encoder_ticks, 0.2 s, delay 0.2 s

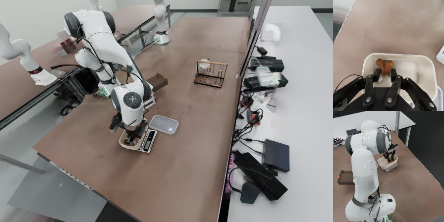R joints -16 35 -19 -101 -2 122 137, 471 -368 62, -31 -6 -95, -21 98 1, 33. Camera 880 -602 744, -34 56 -76, 91 41 -10
1868,2446,1827,897,2021,3430,3603,33

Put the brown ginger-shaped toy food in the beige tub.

1855,2456,1840,910,2027,3438,3613,1
